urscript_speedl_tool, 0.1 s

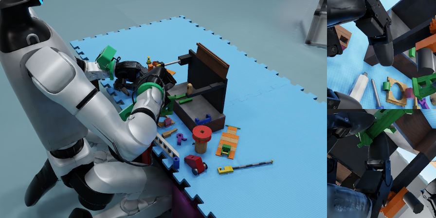R 7 568 759, 62 72 29, -35 -8 93, 11, tips 8 78 123, 5 98 116, -42 46 51. L -87 591 850, 29 32 -90, -94 25 -22, 51, tips -8 -57 130, -9 -117 125, -46 -48 60. Camera 655, 0 62 79, 100 0 0

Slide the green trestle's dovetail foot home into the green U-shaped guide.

speedl(in_tool([-0.010, 0.031, 0.002, -0.04, -0.14, -0.15]), a=5) # right
rq_move(255) # right
set_thumb([0.000, 0.000, 0.000]) # right
set_index([0.000, 0.000, 0.000]) # right
set_middle([0.000, 0.000, 0.000]) # right
speedl(in_tool([0.000, 0.000, 0.000, 0.00, 0.00, 0.00]), a=5) # left
rq_move(102) # left
set_thumb([0.000, 0.000, 0.000]) # left
set_index([0.000, 0.000, 0.000]) # left
set_middle([0.000, 0.000, 0.000]) # left
